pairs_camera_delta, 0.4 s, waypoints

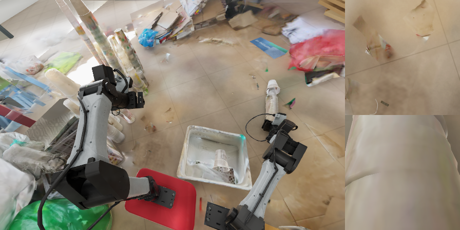R 658 44 916, 37 -44 82, 93 22 -30, 65. L -183 -54 631, 16 4 99, 98 -8 -15, 98. Camera 948, -17 -49 -86

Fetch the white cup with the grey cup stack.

R: position x=+4 y=-14 z=-2 rotation rx=-0.1 ry=+0.1 rz=-0.7 grip=-41 | L: position x=+0 y=+0 z=+0 grip=+1
